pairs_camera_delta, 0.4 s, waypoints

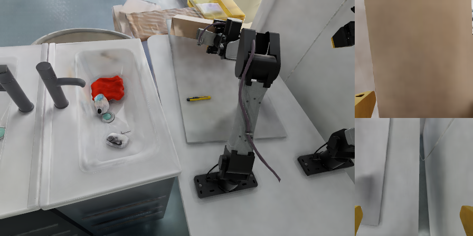R 547 -240 682, -21 15 97, 97 -12 23, 94. L 156 -374 951, -24 -58 78, 17 -82 -55, 81. Camera 663, 11 -58 -81

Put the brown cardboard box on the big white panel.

R: position x=+0 y=+0 z=+0 rotation rx=+0.1 ry=+0.0 rz=+0.0 grip=+1 | L: position x=+15 y=-1 z=+39 rotation rx=+3.4 ry=-1.7 rz=+1.3 grip=-41
